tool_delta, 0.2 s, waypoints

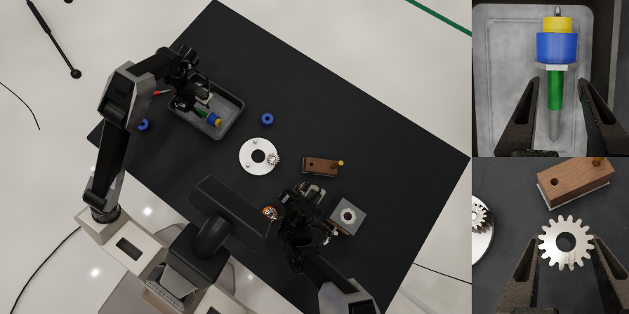R 212 741 63, 42 62 66, 84 2 -55, 42. L -113 785 346, 44 85 -29, -57 1 -82, 33. Camera 855, 0 98 22, 100 0 0

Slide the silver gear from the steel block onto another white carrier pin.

R486425503502498498458 L500500500500500500501
